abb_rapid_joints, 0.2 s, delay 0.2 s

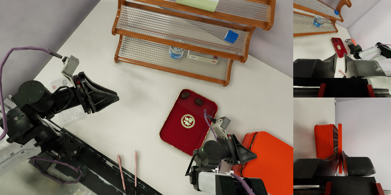R joints 29 119 27 79 71 -73, 339 -321 80, 72 -69 -8, 0 -12 99, 12. L joints -16 30 19 3 22 -41, 236 164 225, 82 -57 -11, -35 -63 69, 24. Camera 150 -1 762, 24 14 -96, 53 -85 1
T_ROB_R: MoveAbsJ [29.2,119.2,27.0,79.2,70.6,-73.3], vmax, fine, tool0;
T_ROB_R: g_MoveTo 11.5;
T_ROB_L: MoveAbsJ [-16.2,30.3,19.5,3.5,22.0,-40.5], vmax, fine, tool0;
T_ROB_L: g_MoveTo 24.3;

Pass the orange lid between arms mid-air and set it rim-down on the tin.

T_ROB_R: MoveAbsJ [29.3,117.3,27.0,77.3,70.4,-73.4], vmax, fine, tool0;
T_ROB_R: g_MoveTo 0.0;
T_ROB_L: g_MoveTo 24.5;
